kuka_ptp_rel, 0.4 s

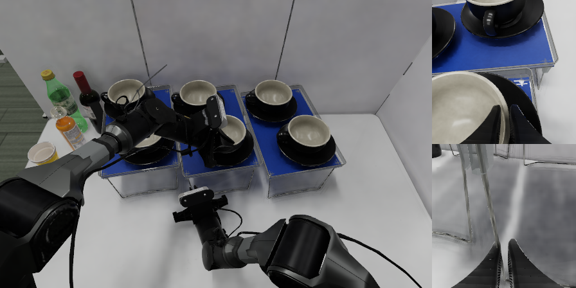R joints 62 136 -66 51 -52 -23, 369 73 41, 88 33 -34, 35 -94 0, 5. L joints -24 114 -92 -52 49 88, 409 -20 202, 18 -74 -64, -98 -14 -11, 8. Camera 1 8 732, 61 0 -79, 0 -100 0

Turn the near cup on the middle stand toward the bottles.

R: GRIP(0.0)
L: PTP_REL {A1 2.25, A2 3.74, A3 -6.33, A4 0.43, A5 8.83, A6 3.74}
L: GRIP(0.0)
